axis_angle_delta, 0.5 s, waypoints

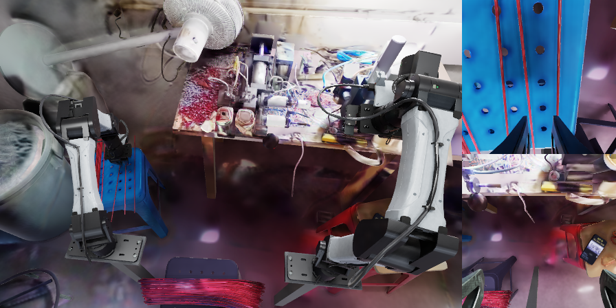R 276 -348 308, 46 1 -89, 1 -100 -1, 98. L 401 445 -199, -2 -1 -100, 25 -97 1, 21. Camera -192 -46 838, 55 3 -83, 10 -99 3

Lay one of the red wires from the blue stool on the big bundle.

left position: 0.1 0.5 -1.1; rotation: 0.39 0.01 0.92 1.4; gripper: 2.0
